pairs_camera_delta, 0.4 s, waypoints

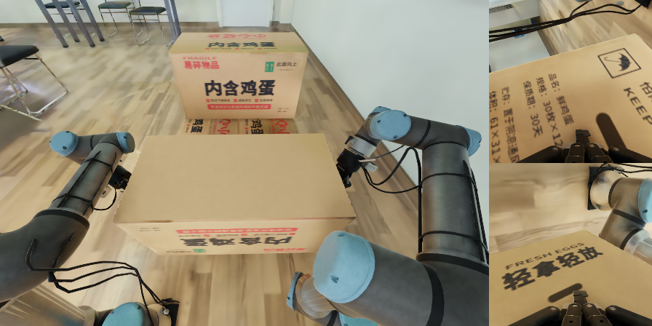R 293 107 696, -47 83 30, 2 35 -94, 0. L -346 124 691, 85 50 -16, -1 30 95, 0. Camera 973, 0 -68 -73

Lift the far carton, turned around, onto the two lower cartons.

R: position x=+17 y=-35 z=-50 rotation rx=+7.4 ry=+0.0 rz=+0.4 grip=-1 | L: position x=+21 y=-38 z=-44 rotation rx=+7.5 ry=+0.1 rz=+0.1
